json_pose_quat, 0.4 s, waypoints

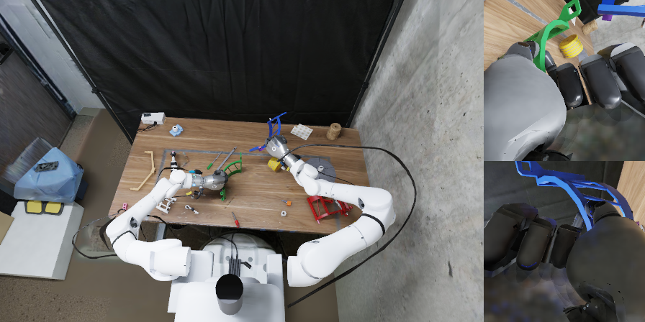R 651 -144 298, 89 -22 -39, -41 -75 -52, 6, tips -65 -155 226, -65 -167 226, -31 -138 134, -12 -143 127, 7 -146 125. L 540 115 128, 90 -26 -34, -26 -96 4, 7, tips -47 162 216, -48 177 217, -18 147 127, 0 153 117, 17 159 112. Camera -125 -11 1378, 51 2 -86, 5 -100 1
{"right": {"position": [0.651, -0.144, 0.298], "rotation": [0.097, -0.761, 0.340, -0.544], "gripper": 0.006, "thumb": [-0.065, -0.155, 0.226], "index": [-0.065, -0.167, 0.226], "middle": [-0.031, -0.138, 0.134], "ring": [-0.012, -0.143, 0.127], "little": [0.007, -0.146, 0.125]}, "left": {"position": [0.540, 0.115, 0.128], "rotation": [0.094, 0.811, -0.098, 0.569], "gripper": 0.007, "thumb": [-0.047, 0.162, 0.216], "index": [-0.048, 0.177, 0.217], "middle": [-0.018, 0.147, 0.127], "ring": [0.000, 0.153, 0.117], "little": [0.017, 0.159, 0.112]}}

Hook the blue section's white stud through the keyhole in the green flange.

{"right": {"position": [0.631, -0.142, 0.256], "rotation": [0.137, -0.810, 0.100, -0.562], "gripper": 0.000}, "left": {"rotation": [0.093, 0.812, -0.098, 0.568], "gripper": 0.000, "thumb": [-0.047, 0.161, 0.216], "index": [-0.047, 0.176, 0.217]}}
